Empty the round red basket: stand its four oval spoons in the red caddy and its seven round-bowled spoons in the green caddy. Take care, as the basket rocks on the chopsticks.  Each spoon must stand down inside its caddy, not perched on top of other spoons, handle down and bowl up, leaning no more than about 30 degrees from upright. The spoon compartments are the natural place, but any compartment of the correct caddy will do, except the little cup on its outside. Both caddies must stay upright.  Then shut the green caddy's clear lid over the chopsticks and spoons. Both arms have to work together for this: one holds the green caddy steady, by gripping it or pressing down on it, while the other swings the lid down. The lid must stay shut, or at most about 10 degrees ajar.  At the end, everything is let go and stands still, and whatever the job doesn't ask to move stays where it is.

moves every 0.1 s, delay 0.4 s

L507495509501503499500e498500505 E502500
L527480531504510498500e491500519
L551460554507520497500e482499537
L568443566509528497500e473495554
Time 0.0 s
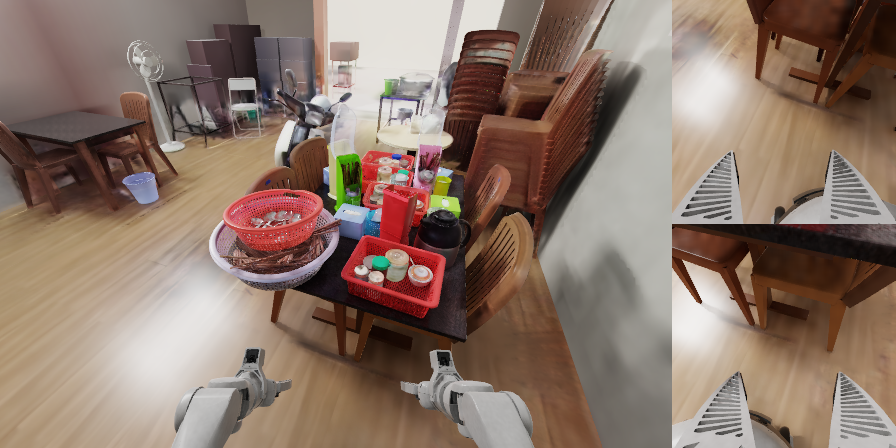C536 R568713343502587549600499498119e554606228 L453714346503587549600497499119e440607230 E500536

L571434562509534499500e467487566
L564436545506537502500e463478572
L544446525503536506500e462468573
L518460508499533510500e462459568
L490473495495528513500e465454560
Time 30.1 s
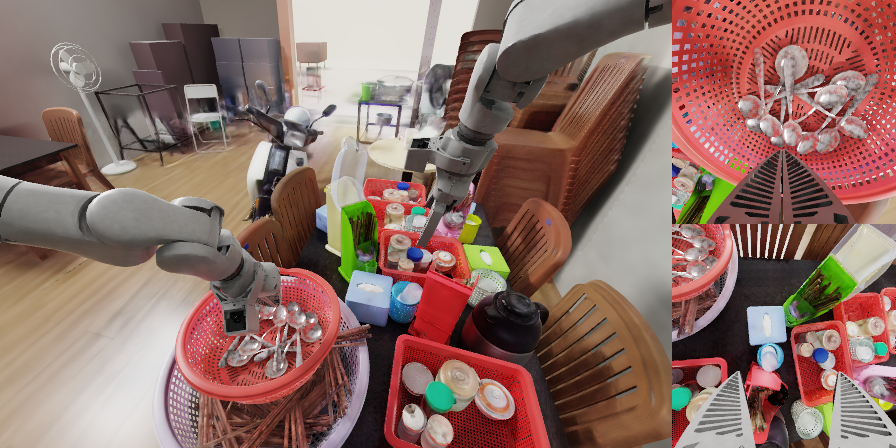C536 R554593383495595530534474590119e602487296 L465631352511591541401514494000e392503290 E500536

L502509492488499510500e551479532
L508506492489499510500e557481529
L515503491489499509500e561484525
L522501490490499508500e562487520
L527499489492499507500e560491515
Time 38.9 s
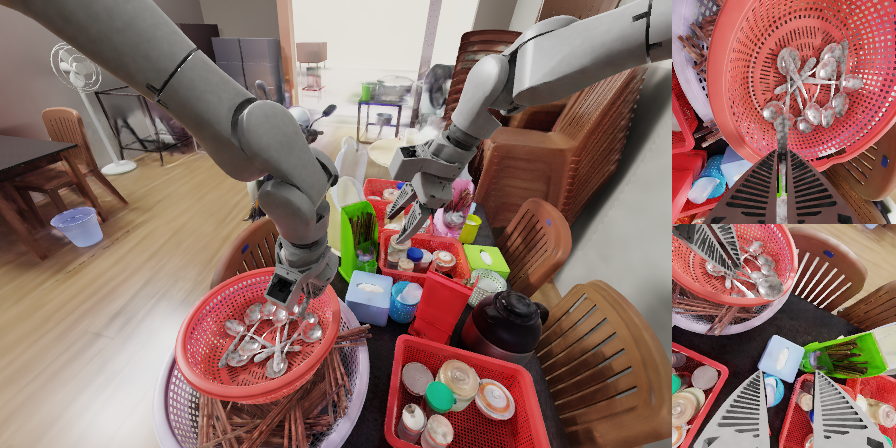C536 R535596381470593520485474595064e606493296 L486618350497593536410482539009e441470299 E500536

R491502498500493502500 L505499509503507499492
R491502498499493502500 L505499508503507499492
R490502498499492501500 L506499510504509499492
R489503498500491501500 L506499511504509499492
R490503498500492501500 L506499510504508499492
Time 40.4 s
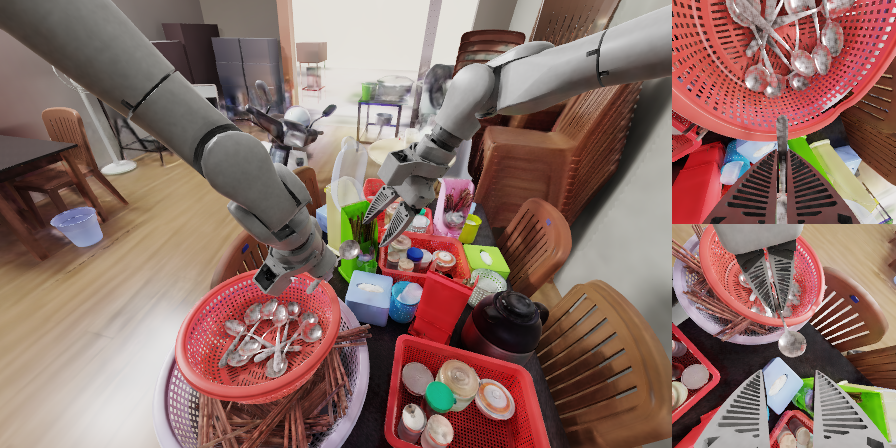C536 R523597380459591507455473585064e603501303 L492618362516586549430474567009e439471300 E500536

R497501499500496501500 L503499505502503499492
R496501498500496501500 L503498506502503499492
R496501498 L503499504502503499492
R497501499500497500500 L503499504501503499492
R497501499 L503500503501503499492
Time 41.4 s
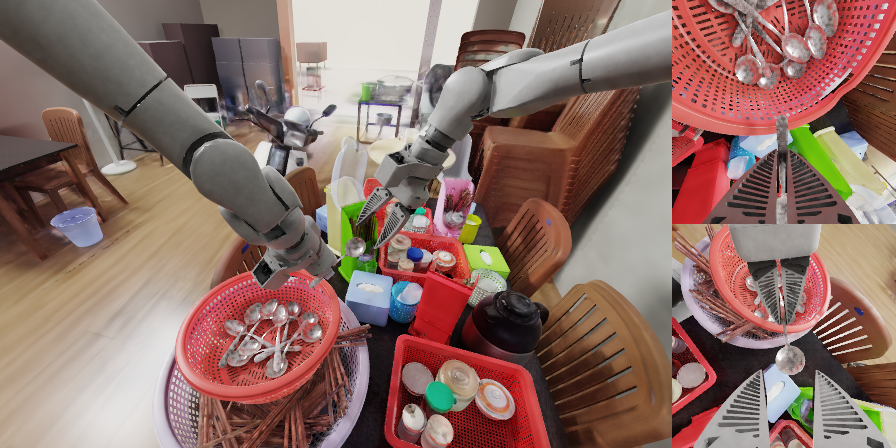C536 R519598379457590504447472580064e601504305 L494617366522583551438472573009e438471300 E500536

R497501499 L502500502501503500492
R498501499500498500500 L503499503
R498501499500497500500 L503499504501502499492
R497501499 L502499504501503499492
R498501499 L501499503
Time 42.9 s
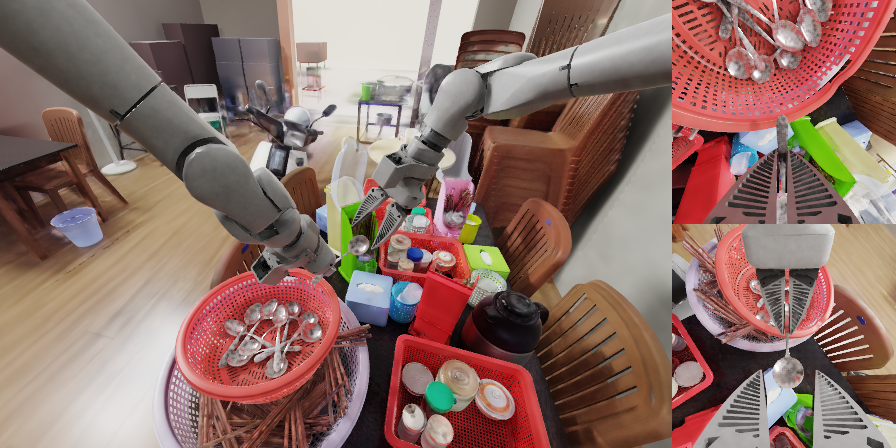C536 R517598379456590501442471576064e599507307 L496617368526581552443470576009e437472301 E500536

R493514501
R492514501
R493515501501499501500
R495511501
R497505500
Le495502501
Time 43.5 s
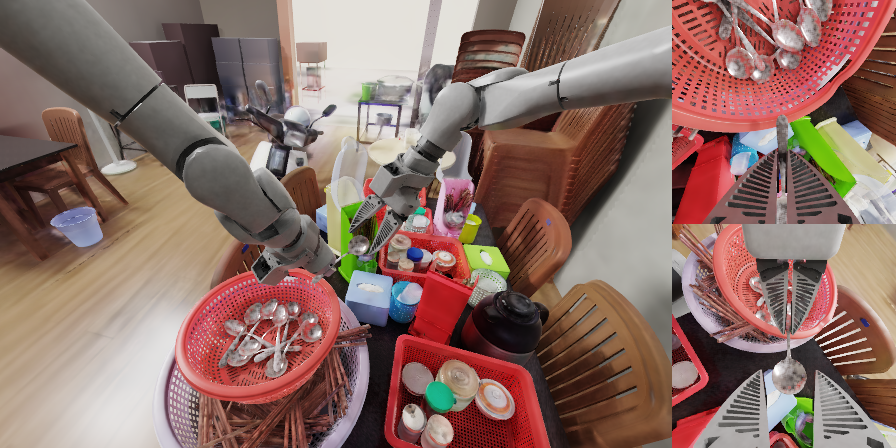C536 R515604379455589500441470575064e598509308 L496617368526581552443470576009e437472301 E500536

R500500501501500500460 Le495502501
R500500501501500500460
R501500501500501500460
R501500501500501500460
R501500501500501500460
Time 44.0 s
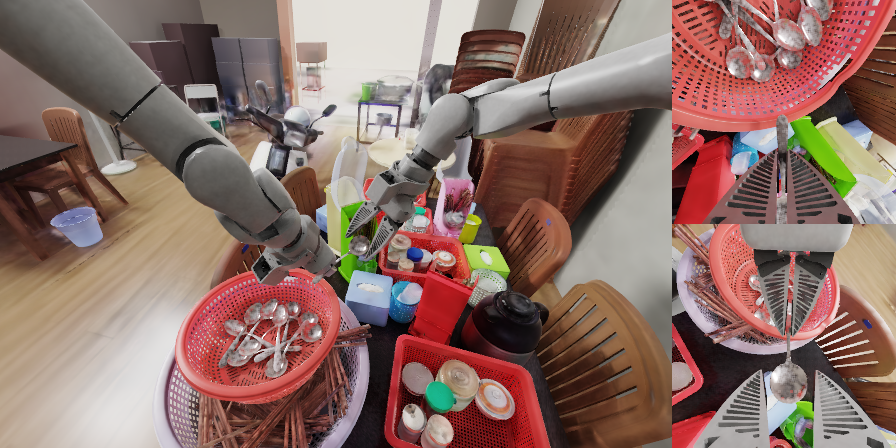C536 R513607379454589501440469574055e597511309 L496617368527581552443470577009e436472301 E500536

R501500501500501500460
L499500500500499500518
L499500500500499500518
L500500499500500500515
L500500498
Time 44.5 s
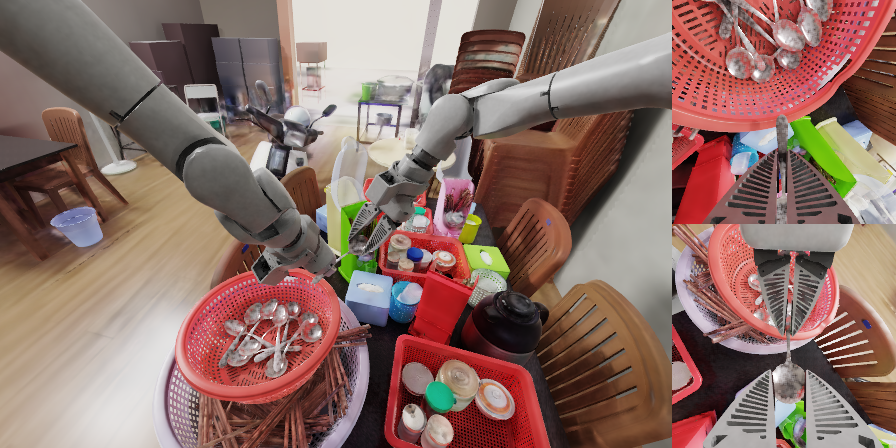C536 R513607379454589501440469574041e598511309 L496617368527581552443470576009e436473301 E500536

hold
hold
hold
R502498501 L499495497
R506496503 L497491494
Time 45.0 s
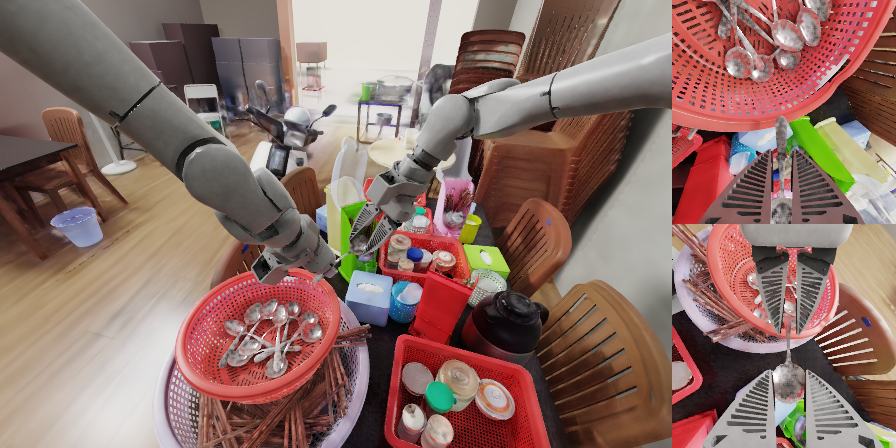C536 R514607379455589501441469574041e598511309 L495617368526581552442470576025e435472301 E500536

R508494505 L495488492
R509494505 L495488492
R508494504 L496487492
R507494504 L496488492
R505493507504495499490 L493497492497495499495
R504492510508491497490 L490505492495491499495
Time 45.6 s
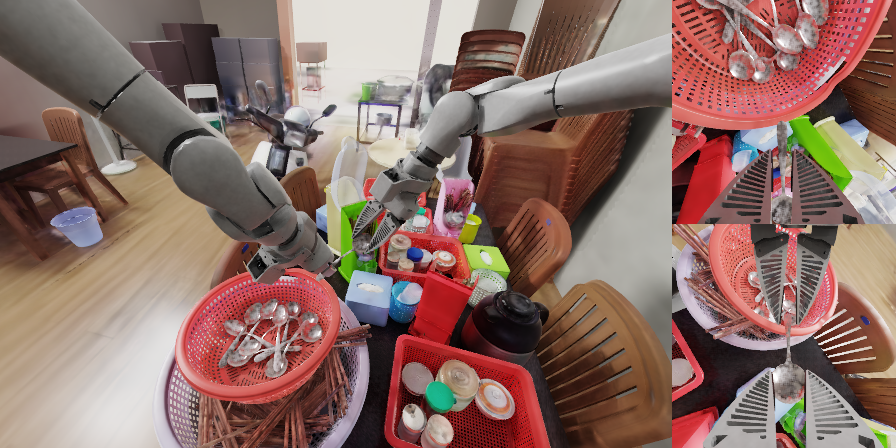C536 R516606381455589502441469574041e598511309 L494613366526581552443469576025e434470298 E500536

R502493510509492496490 L491507495495492500500
R501491510509492496490 L492508494495493500500e495505503
R503492510510491496490 L491508495495491499500e494505503
R504494509509491496490 L491508495495491499500
R504494507508491496490 L491506496495492499500
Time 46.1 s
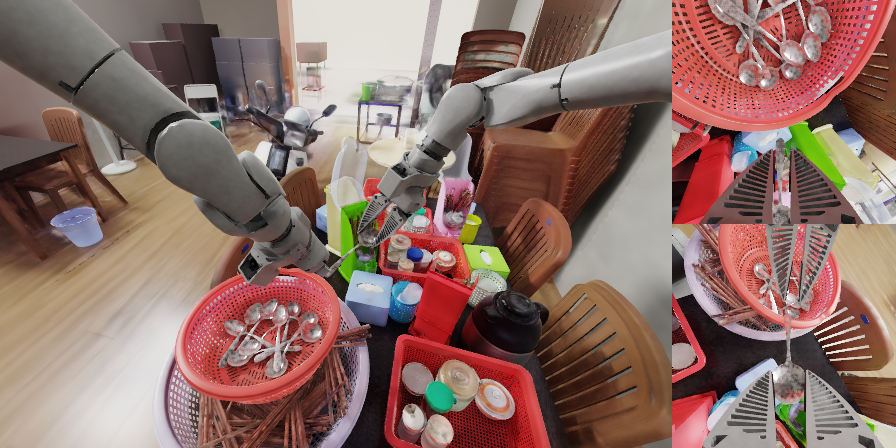C536 R520602385457590505434465567041e598510308 L491612362523584550436474573020e432467295 E500536

R505493508509491496490 L489507495495491499500
R505494508509492496490 L490507495495492499500
R505494508509492496490 L490507495495492499500
R506493508509491496490 L489507494495491499500
R506494507508491496490 L489507495495491500500
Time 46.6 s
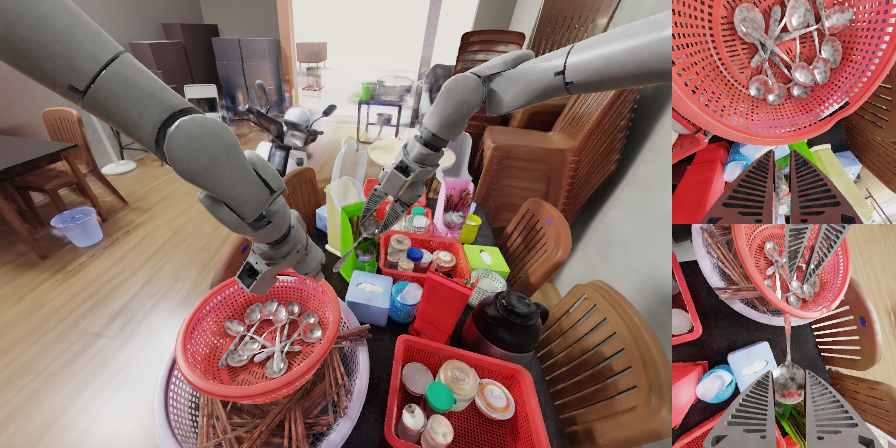C536 R521599389462592513424461552041e598506308 L487615359517587545427480566020e430469296 E500536

R506495507508491496490 L489508495495491500500
R506495508509491496490 L489508494495491499500
R506495507509492496490 L490507494495492499500
R506495507509492496490 L489507495494491500500
R506495509509491496490 L488508495494491500500
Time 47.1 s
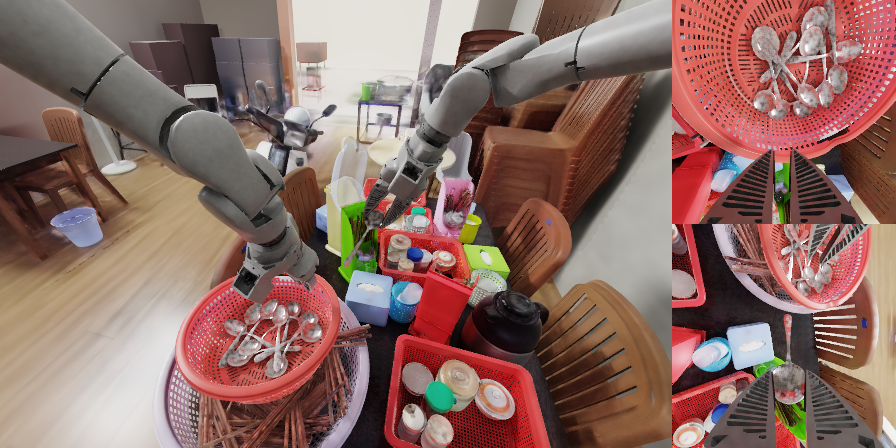C536 R524596393466592522415460534041e598503306 L482618355512591540418487555020e429470297 E500536

R506496509509492496490 L490507495495492499500
R505497508509492496490 L490508494495491499500
R505497510510492496490 L489508494495490499500
R505497509508493496490 L489508495495492500500
R504498510508492496490 L489508495495491500500
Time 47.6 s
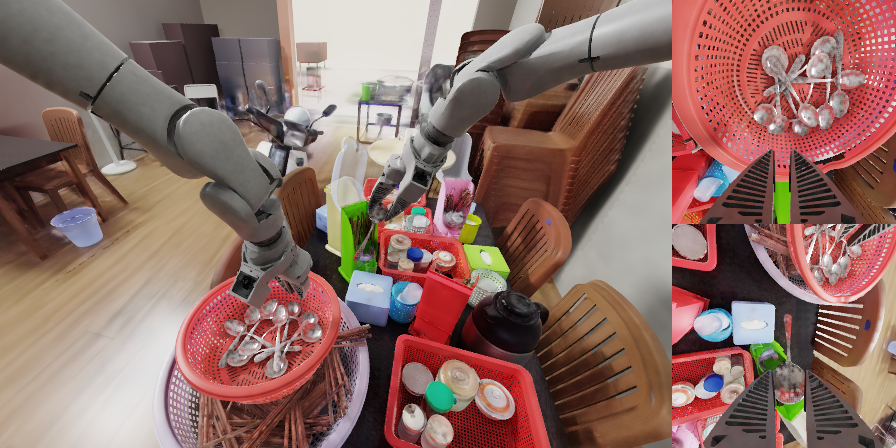C536 R527594397469590531408463515041e600500304 L477622352508594532411493544020e428471298 E500536

R504499512510491495490 L489509494494490499500
R504500510509492496490 L490508495495492499500
R502500511509492497490 L491509495495491499500
R502501513510491496490 L491510494494490499500
R502501510508493496490 L491509496495492500500
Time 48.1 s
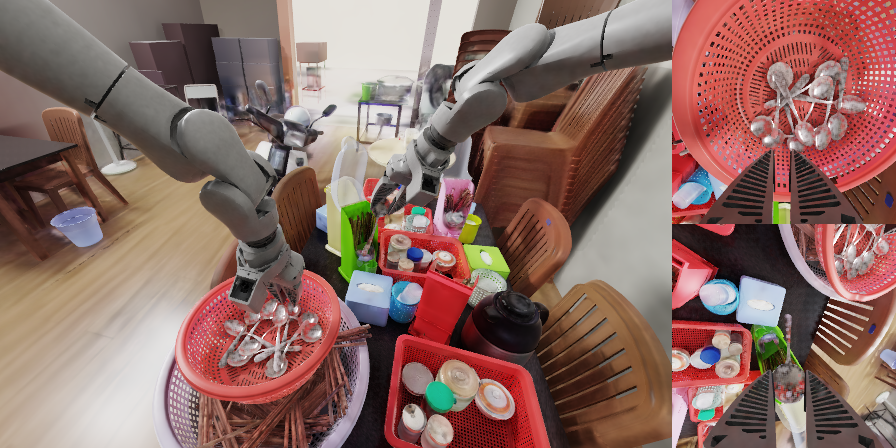C536 R529593401470586541405469496041e602498302 L473625349505597524405497530020e427474299 E500536

R500502511508493496490 L492508496495492500500
R500503513509492496490 L492509495494491500500e493511506
R499505512509492497490 L492510496494491500500e493512506
R499506510507493497490 L495509497495493499500
R498506509505494497490 L497507498497494499500
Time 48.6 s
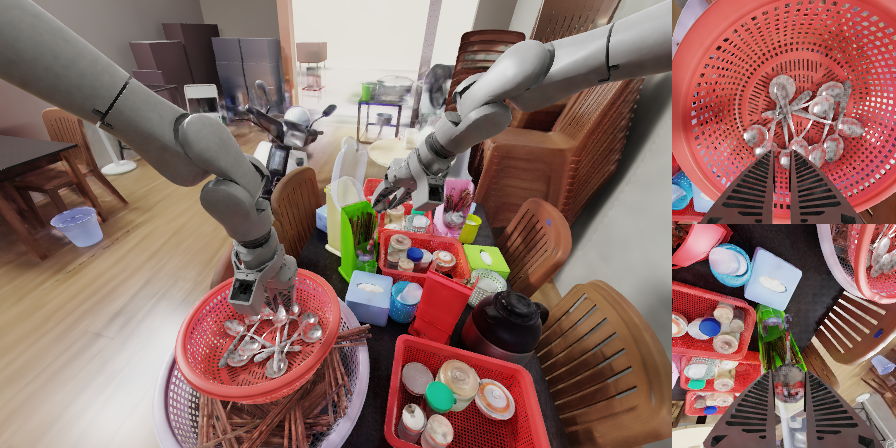C536 R530593407470581550405480476041e604499301 L469629346503599515401501515020e426477302 E500536

R498506508505495498490 L497506498497495499500
R499505509505496498490 L496506499497495500500
R499506507504496498490 L496505499497495500500
R498505505503497498490 L497504499498496500500
R499504505503498498490 L498504499498497500500
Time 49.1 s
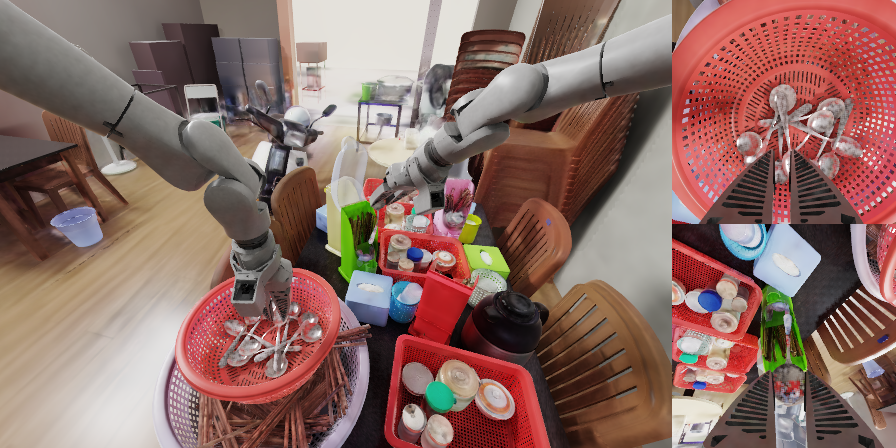C536 R529595412468576556408488463041e604500301 L467633344503600508400503503020e424481304 E500536

R499504505503498498490 L498504499498497500500
R499505504502497499490 L498504499499497500500
R499505504502497499490 L499503499499498500500
R500504505502498499490 L498503500499498500500
R499504504502499499490 L498503501499498500500
